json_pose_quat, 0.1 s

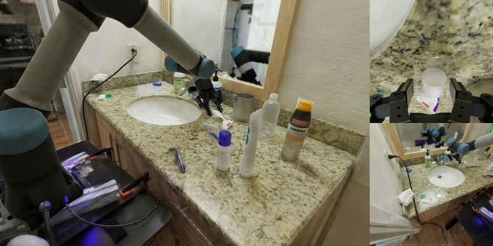R 629 -238 30, -27 -58 -77, 86 -50 7, 48. Camera -158 -519 379, 78 43 -45, 49 -87 1
{"arm": {"position": [0.629, -0.238, 0.030], "rotation": [0.200, 0.820, 0.458, -0.279], "gripper": 0.048}}

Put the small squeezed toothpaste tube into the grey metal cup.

{"arm": {"position": [0.628, -0.241, 0.028], "rotation": [0.200, 0.819, 0.457, -0.282], "gripper": 0.008}}
